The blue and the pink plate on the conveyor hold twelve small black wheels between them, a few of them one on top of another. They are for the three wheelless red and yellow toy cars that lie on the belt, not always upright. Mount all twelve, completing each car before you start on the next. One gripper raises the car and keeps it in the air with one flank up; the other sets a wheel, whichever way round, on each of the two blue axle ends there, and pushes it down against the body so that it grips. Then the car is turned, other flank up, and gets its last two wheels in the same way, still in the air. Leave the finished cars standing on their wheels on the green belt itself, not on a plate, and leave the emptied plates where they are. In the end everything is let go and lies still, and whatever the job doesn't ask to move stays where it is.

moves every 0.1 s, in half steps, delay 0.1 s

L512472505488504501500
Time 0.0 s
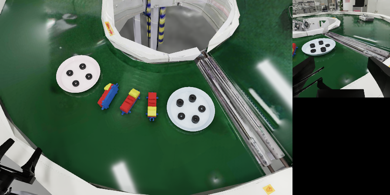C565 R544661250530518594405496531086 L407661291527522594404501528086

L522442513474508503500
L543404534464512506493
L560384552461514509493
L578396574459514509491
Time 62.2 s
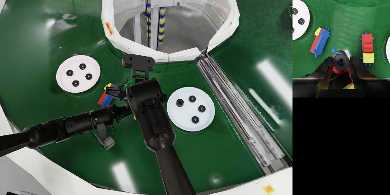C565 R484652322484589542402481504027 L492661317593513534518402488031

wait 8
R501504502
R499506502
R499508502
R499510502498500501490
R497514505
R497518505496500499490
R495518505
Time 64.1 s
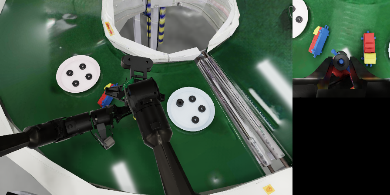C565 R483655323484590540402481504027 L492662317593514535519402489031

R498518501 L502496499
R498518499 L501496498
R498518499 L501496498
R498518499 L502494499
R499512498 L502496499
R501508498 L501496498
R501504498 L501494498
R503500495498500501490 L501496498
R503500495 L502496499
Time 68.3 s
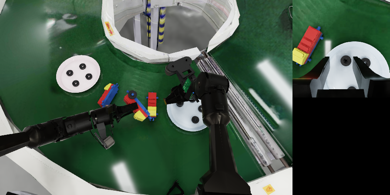C565 R526674331484593534412502453037 L493661317593512534517402488031

R512560505501494502500 L498506501
R495530497 L498506501
R488508493497498505500 L499506502
R488498495 L498506501
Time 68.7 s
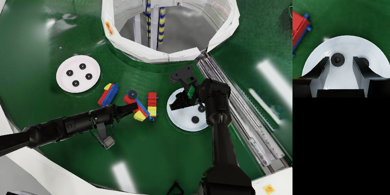C565 R529684331483593532414503449037 L493661317593512534517402488031

R489492497 L498504501
R489492497 L498504501
R489494497 L498504501
R489494497 L498504501
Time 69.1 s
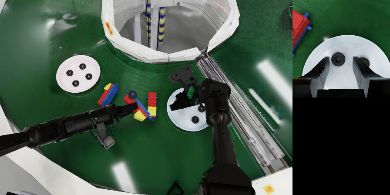C565 R529684331483593532415503448037 L492661317593512535517402488031

R489494497 L498504501
R489496497 L498504501
R491496498
R493496498
R496496499
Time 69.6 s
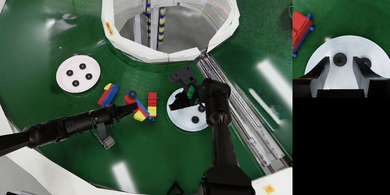C565 R528683331482593532415501448037 L492661317593513535518402488031

R496498499
R496498499
R496498499
R496498499
R496498499
R496498499
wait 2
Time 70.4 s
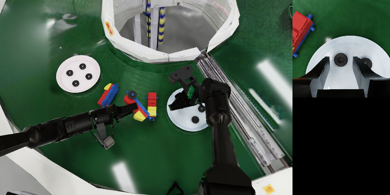C565 R528683331481593531415500448037 L492661317593513535518402488031

hold
R498508501
R500516500
R500516500
R501522502
R501524502
R501526502
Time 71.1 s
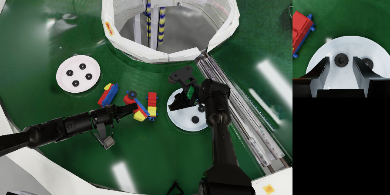C565 R528684331481593532414500448037 L492661317593513535518402488031

R500528500
R500528500
R500528500
R500522500
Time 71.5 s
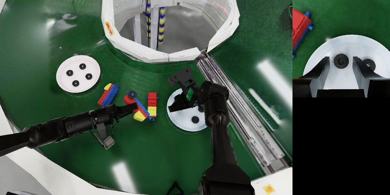C565 R528687331481593532414500448037 L492661317593513535518402488031

R500516500
R500512500
R500510500
R500510500
R500510500
R500510500
R500510500
R499508498
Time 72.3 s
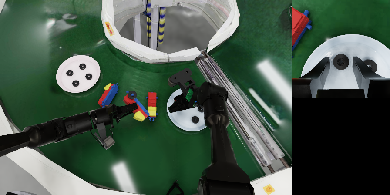C565 R528689331481593532414500448037 L492661317593513535518402488031

R499506498
hold
hold
hold
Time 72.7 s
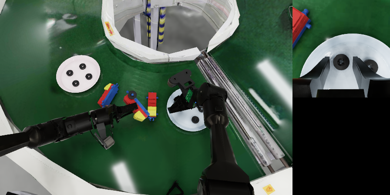C565 R528690331481593532414500448037 L492661317593513535518402488031

R500502500499500498463
R502500499499502498463
R502500499500502500474
R504500499499500498474
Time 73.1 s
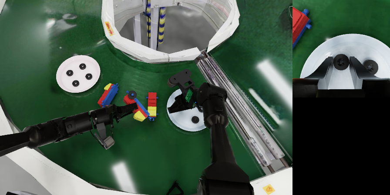C565 R528690331481593532415500448027 L492661317593513535518402488031

R502498499499500498474
hold
R503474495
R506448490498500499490
R480410479502492501490
R455378471510484506490
R439356461519476507490
R428350451521472509490
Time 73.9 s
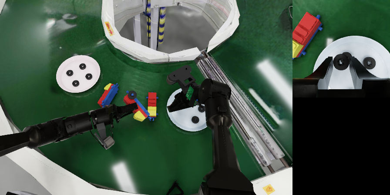C565 R525677328479592532417500445027 L492661317593513535518402488031

R422362436522468511490
R420374427520466511490
R407402412514458515490
R398424400511452516490
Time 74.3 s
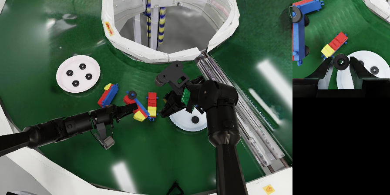C565 R513655319467586539428504431027 L492661317593513535518402488031

R409466428510462514490
R427498460510474512490
R450528491505486509490
R469546509502496506490
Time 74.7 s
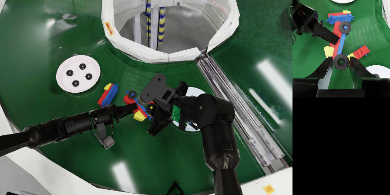C565 R500649308454581536444506417027 L492661317593513535518402488031

R488532508497500505490
R496520501495500504490
R498512501495500504490
R496510501495500504490
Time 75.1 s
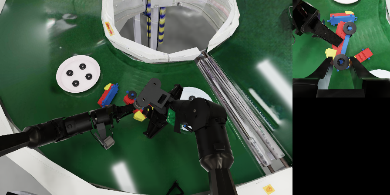C565 R498652308454581537445507416027 L492661317593513535518402488031

R496510499495500504490
R498510501495500504490
R498510501495500504490
R498510501493500504490
R496510501493502504490
R496510501495502505490
R496510501495500504490
R498510501495500504490
R498508501495500505490
R496508501495500504490
R498510501495502504490
R497514503493502504490
R497518505493500504490
R495524505491500505490
R495526505491500505490
R495520504493500504490
R495512504495500504490
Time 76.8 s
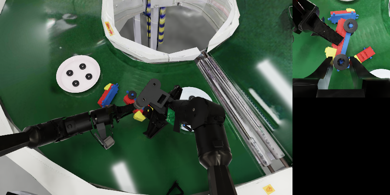C565 R498655309454582535446505416027 L492661317593513535518402488031

R495508504495500504490
R495510504495500505490
R495508504495500505490
R494508502495500504490
R496508501495502504490
R494508502495502505490
R494508502495500504490
R497508503495500504490
R495508504495500505490
R494508502495500504490
R496508501495500504490
R494506502495500505490
R494508502495500504490
R496508501
R496506501495500505490
R494506502495500505490
R496508501
R496508501495502504490
R496508501495502504490
R494508502495500505490
R496508501495500505490
R496506501
R496508501495502504490
R496508501495502504490
R496508501495500505490
R496508501495500504490
R496508501
R496508501495502505490
R496508501495500504490
R496508501
R494508502495500504490
R496508501495500504490
R496508501495500504490
R496508501
R493510504
R491514505495500504490
R492512502
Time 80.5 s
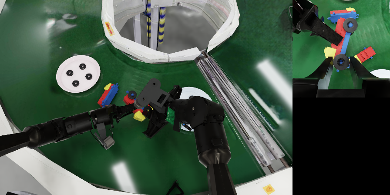C565 R498656309454582534446504416027 L492661317593513535518402488031

R492508500
R494506502
R494506502
R494504502
R494506502
R494504502
R494504502
R494504502
R494506502
R494506502
R496504501
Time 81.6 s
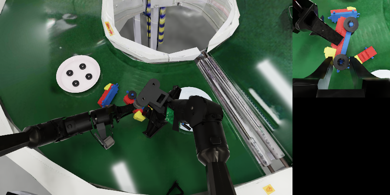C565 R498657309454582533446503416027 L492661317593513535518402488031

R494500502
R496502501
R496502501
R496500501
R496500501
R496500501
R496502501
R496500501
R496500501
hold
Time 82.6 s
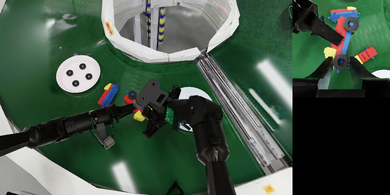C565 R497657309453582533446503416027 L492661317593513535518402488031

hold
R499498498
R501494498
R501494498
R501494498
R503496497
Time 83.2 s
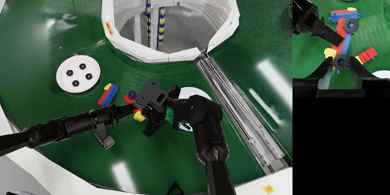C565 R497656309453582533446502416027 L492661317593513535518402488031

R503498497
R503498497
hold
R503498497
hold
hold
hold
hold
hold
hold
hold
hold
hold
hold
R498500501
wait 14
R499504502
R499506502
R497508503
R497510505
R497516505498500501490
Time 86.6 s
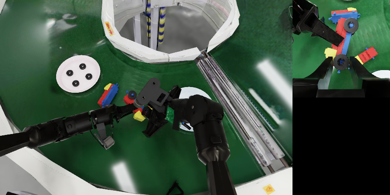C565 R497656309453582533445502416027 L492661317593513535518402488031

R497522505496498499490
R497528505494498500490
R495528505494498500490
R495526504
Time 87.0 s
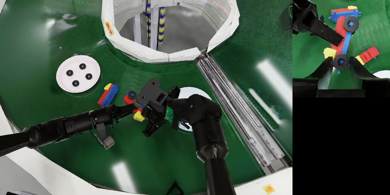C565 R497659309452582531445500416027 L492662317593513535518402489031

R495522504496498499490
R497518503 L502494499
R499518502 L502494499
R499516502 L502492499
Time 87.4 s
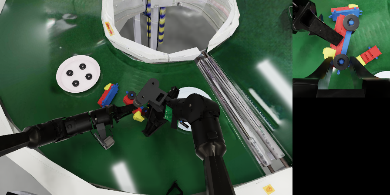C565 R496660310452582530445499416027 L492662317592514535519403489031

R501514502 L504492499
R501514502 L504492499
R501510502 L504492499
R501504502499498498490 L504492499
R502500499 L504492499
R502498499502500499490 L504492499
R501498498 L504492499
L504494499
L502494499
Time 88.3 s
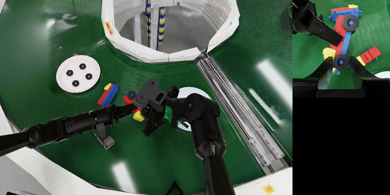C565 R496660310452582530445499416027 L492662317593514535519402489031

L502494499
L502496499
L502496499
L502496499
L502496499
